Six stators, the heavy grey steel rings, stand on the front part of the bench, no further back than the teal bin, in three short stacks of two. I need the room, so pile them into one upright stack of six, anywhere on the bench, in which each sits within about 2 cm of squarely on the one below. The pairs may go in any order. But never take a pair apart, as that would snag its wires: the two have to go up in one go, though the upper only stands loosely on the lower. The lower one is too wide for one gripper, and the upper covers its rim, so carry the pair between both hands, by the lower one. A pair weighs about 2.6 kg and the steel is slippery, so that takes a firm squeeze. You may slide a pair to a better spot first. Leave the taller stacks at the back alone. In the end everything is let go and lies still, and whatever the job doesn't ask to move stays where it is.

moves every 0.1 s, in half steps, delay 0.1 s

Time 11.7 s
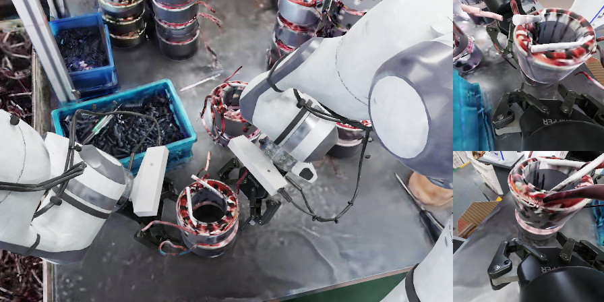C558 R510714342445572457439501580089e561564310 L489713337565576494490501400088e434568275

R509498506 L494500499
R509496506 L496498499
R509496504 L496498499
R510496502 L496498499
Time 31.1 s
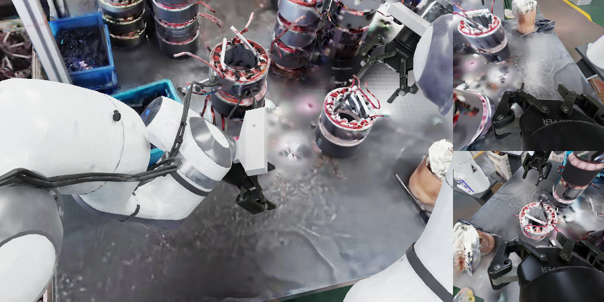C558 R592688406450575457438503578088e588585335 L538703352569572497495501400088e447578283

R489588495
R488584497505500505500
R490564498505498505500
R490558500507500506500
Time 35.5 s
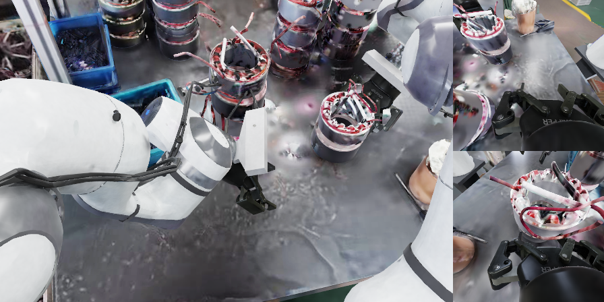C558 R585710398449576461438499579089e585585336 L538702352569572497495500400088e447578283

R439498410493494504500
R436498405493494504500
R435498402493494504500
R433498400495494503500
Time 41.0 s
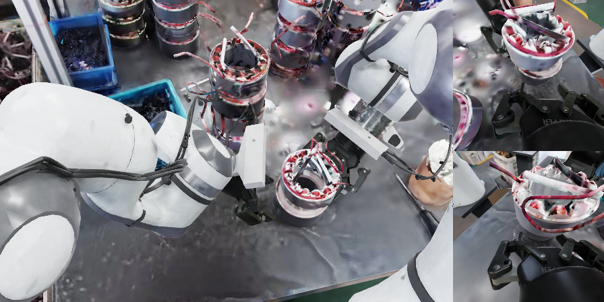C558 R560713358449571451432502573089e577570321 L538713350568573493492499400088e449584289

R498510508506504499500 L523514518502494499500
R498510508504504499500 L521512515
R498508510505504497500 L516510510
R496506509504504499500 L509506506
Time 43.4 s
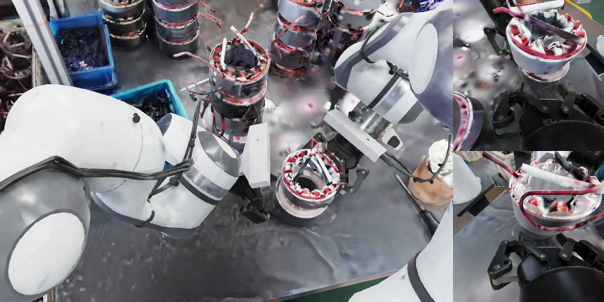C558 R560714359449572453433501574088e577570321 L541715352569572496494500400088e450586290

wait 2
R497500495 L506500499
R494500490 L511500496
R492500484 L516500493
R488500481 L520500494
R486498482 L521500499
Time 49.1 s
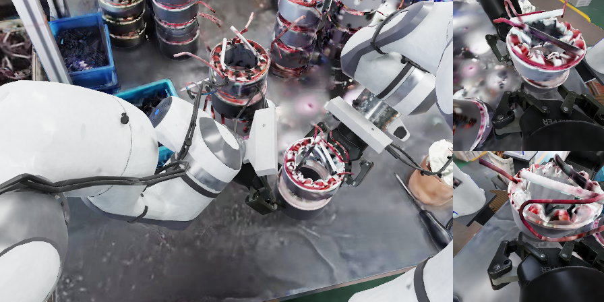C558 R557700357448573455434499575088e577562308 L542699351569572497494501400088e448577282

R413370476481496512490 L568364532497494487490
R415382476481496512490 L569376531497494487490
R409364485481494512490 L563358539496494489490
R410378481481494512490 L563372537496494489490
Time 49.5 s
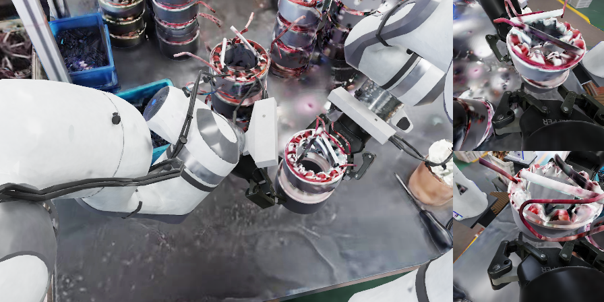C558 R557694359448573455434499575088e577560305 L542693352570571497495501400088e448574279

R411392477481494512490 L564386533496494489490
R407378484481494510490 L560372541496492489490
R410390479481494510490 L562384535496494489490
R405368486481492510490 L555362544496492489490
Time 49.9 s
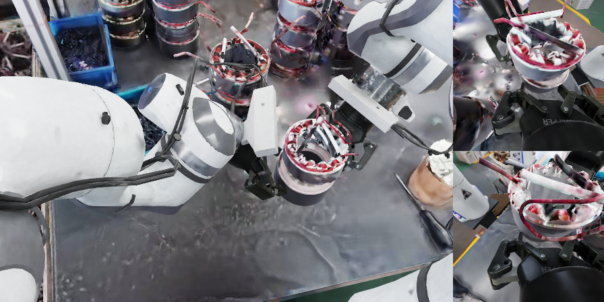C558 R555688361448572454433499574088e577559302 L541687354570572497496500400088e447572276

R408378482483492510490 L558372542498492489490
R410390479483494510490 L561384537498494489490
R408374482484492508490 L560370543499492487490
R411388477482494508490 L561382539499492487490
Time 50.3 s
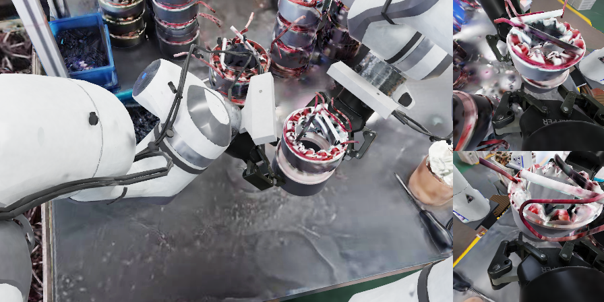C558 R554682363449573454432499573088e577559300 L540681356570572499498501400088e446569273

R405366486482492508490 L555360548499490487490
R406378482481492510490 L557372544498492489490
R409390477481494510490 L560384541498492489490
R408376481482492508490 L557370546498492489490
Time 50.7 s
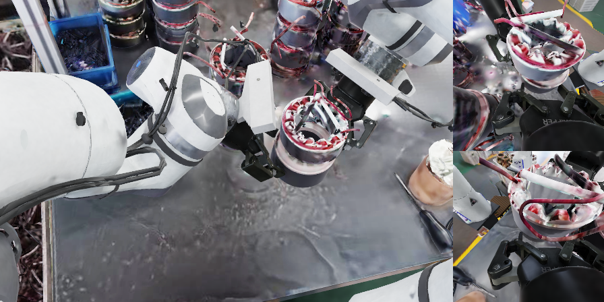C558 R552675365450572452430499572088e576558299 L538675358570572500500501400088e445567271

R413388478482494508490 L560382543499492487490
R407366486482492508490 L556360552499490487490
R410378483482492508490 L557370548499492487490
R412390479484494508490 L559382545499492487490
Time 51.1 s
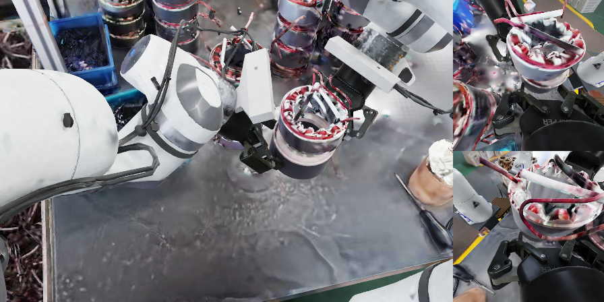C558 R551670367451572451429499570088e576558299 L537669360570572501502500400088e444566268

R408376482484492507490 L556368550499490487490
R412388479484494507490 L559380547501492488490
R407368486482490506490 L553358554500490490490
R410378483482492506490 L556370550500490490490
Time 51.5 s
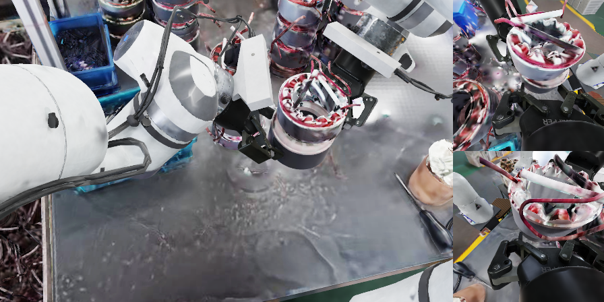C558 R549664369451572450428499569088e576558298 L535663362570571503504500400088e443564266

R413392478482492506490 L559382545501492488490
R408380482482492506490 L554370550501490488490
R402364487482490506490 L551352555501488488490
R405370486482490506490 L551360553501488488490
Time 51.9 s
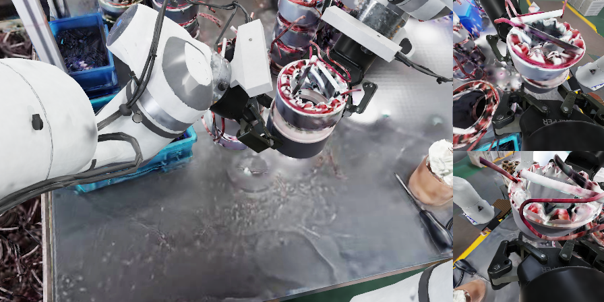C558 R548658372452572449426499567088e576558298 L534657364570571504506500400088e442563264

R408384481482492506490 L555374548501490488490
R405378484482490508490 L552366551501488488490
R399366491482488508490 L547356560500486490490
R402374489482490508490 L550366557500488490490
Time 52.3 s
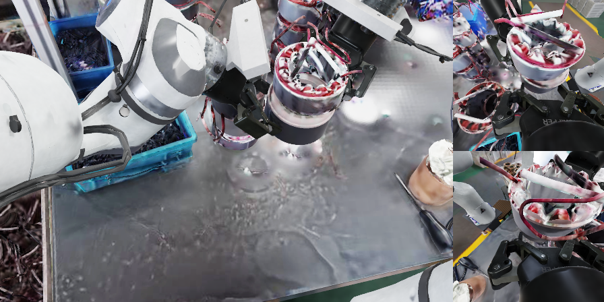C558 R546650374454572448425499566088e575558299 L532649366570571506508500400088e441562261

R405388484482492508490 L553380554501488488490
R400380487482490508490 L548374558501488488490
R404396482480492508490 L551390553501488488490
R390384497480490508490 L540380573500488490490
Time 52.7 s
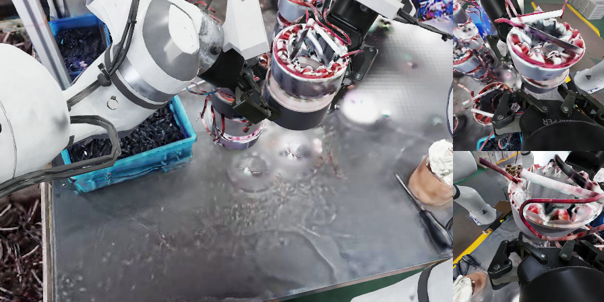C558 R544643377455572447423499564088e575559300 L531642368570571507510500401088e440561260

R393394493482492508490 L543390570500488490490
R381384507482490508490 L533384586503486488490
R388396496481492510490 L539396577503488488490
R378402511481490510490 L529404595503488488490
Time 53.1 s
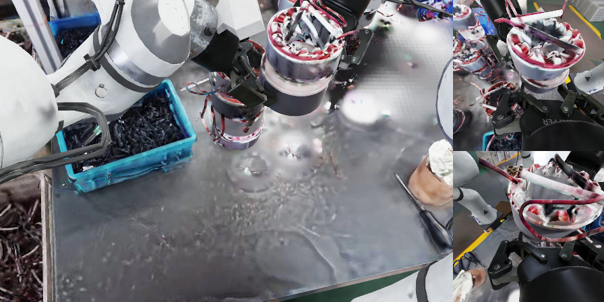C558 R540637382457572446421500561088e574561305 L527636373570571509514499401088e439561260

R387414498481492510490 L538416585503490488490
R378418512481492510490 L528422601505490489490
R384422506481492510490 L533426594505490489490
R375424518481492510490 L524430608505490489490
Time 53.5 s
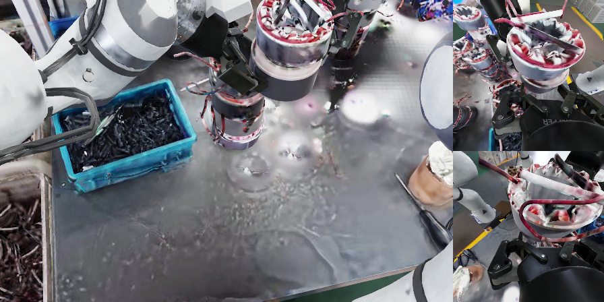C558 R536636387459572445420500560088e572563310 L524635378570571510515499401088e439562262

R366426528481492510490 L517432621505488489490
R376426514481492510490 L524432606505490489490
R385426502481494510490 L533432594505490489490
R382428503481494510490 L533434598505490489490
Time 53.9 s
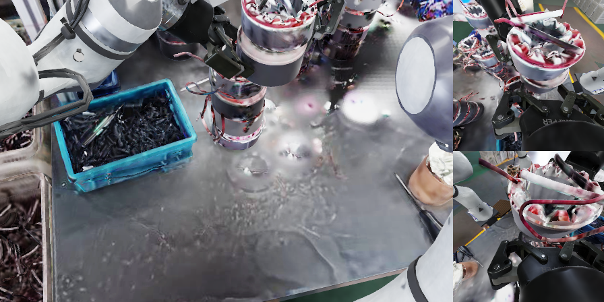C558 R531636395460572444419500558088e571568318 L518635386570571512517499401088e438564267

R376426512481494510490 L524432606505490489490
R367426522481494510490 L518432617507490489490
R376428510481494510490 L525434604507492489490
R376432510481494510490 L525438604507490489490
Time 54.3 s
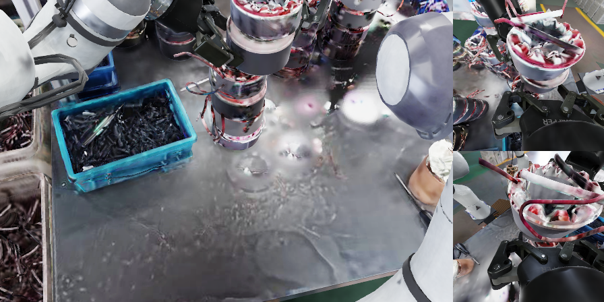C558 R526636403460572444418500557088e569574325 L513635393570571513518500402088e437566271

R383448501483494510490 L535450597507490487490
R386460496484494508490 L538460591509490486490
R394474479486496509490 L548470577509490486490
R401484467488496509490 L554478566512490484490
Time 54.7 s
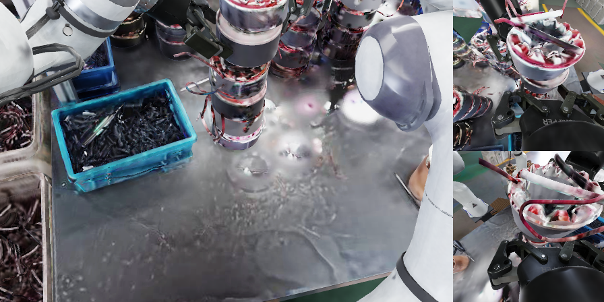C558 R522640408461572443417500556088e567580332 L510639398569571513520499402088e437569276

R408482456488496509490 L562476558514490485490
R411478448488496509490 L568472553514490483490
R412470445488496509490 L571462549512490482490
R411464440488496507490 L573456548512490482490
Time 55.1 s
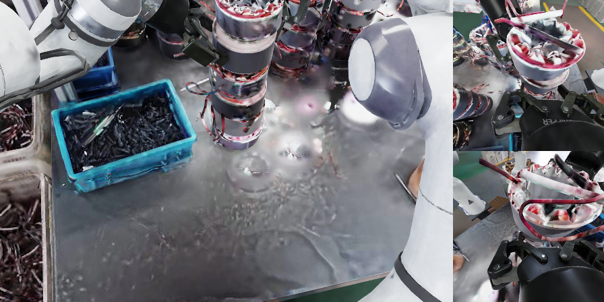C558 R521646409461572443417500556088e567582334 L509645399569571514520500402088e437571278

R412462445488496507490 L571456547512490484490
R414470447488496506490 L569464547509490486490
R420480455490496506490 L560474541507492489490
R429488461491496504490 L551486537506492491490
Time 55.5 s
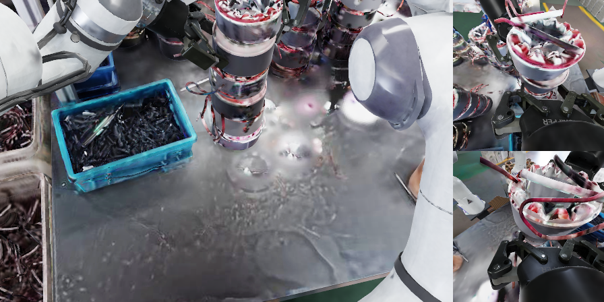C558 R521647409461572443417500556088e567582334 L509646399569571514520500402088e437571278

R438492467493496503490 L542490532506494493490
R447496471493496503490 L535494527503494495490
R455498475494496501490 L528498523503494497490
R456500477496496501490 L526498522503494497490
R461500481496496501490 L520500519
R467500484496496499490 L514500518502496499490
R473500485496496499490 L509500514
R478500489 L506500512500496500490
R481500492 L500502508
R481500492 L500502508
R481500492 L500502508
R481500492 L502502509
R481500492 L500502508
R481500492 L500502508
R481500492 L500502508
R481500492 L500502508
R481500492 L500502508
R481500492 L500502508
R481500492 L500502508
R481500492 L500502508
R481500492 L500502508
R481500492 L500502508
R488500499498496500514 L492500506500498500514
R494498507 L485500503
R507494522498498500500 L470494497
R520488539 L455490491
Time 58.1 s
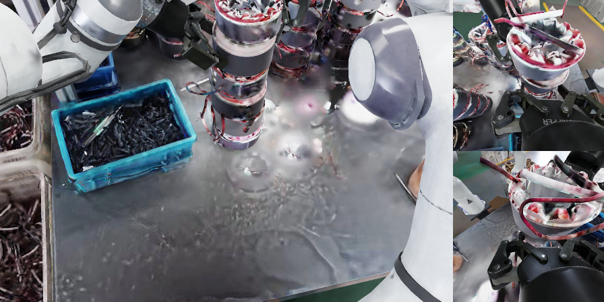C558 R521647409461572443417500556089e567583334 L509646399569571514520500402088e436570278

R528462548500500500500 L445462487500500500500
R534440557 L436436485
R532432557 L436420483
R525432553499506496500 L440414484
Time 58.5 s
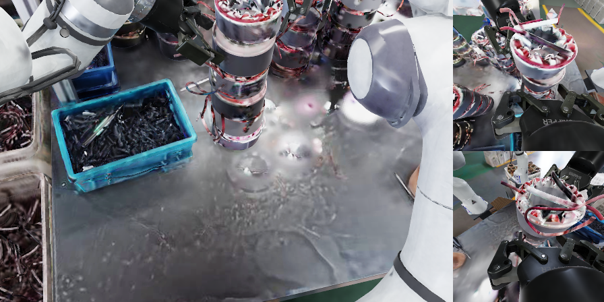C558 R524638412460571442416498555089e568587337 L506639399571569514519501402088e435569275

R516444545499504496500 L447426488
R513460542499506494500 L454442493495498505500
R509490539501506494500e507626565 L459468499495496505500
R508512535501506496500 L462488503492496506500
